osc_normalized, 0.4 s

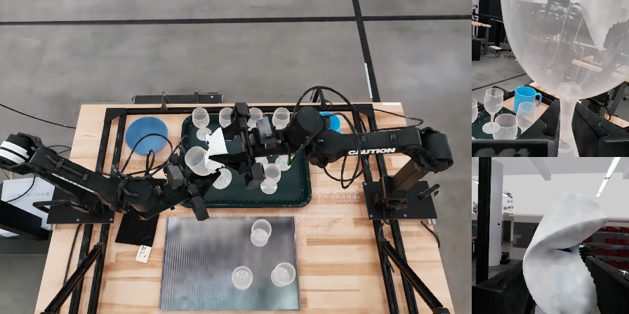R -10 57 464, -19 94 26, 98 19 5, 39. L -4 62 311, 46 -89 -2, -86 -45 22, 8. Camera -302 4 1047, 42 1 -91, -1 -100 -1

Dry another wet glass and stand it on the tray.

[-0.001, 0.011, 0.008, -0.001, -0.002, 0.007, 0.12, 0.002, 0.006, -0.004, -0.122, 0.038, 0.167, 1.00]
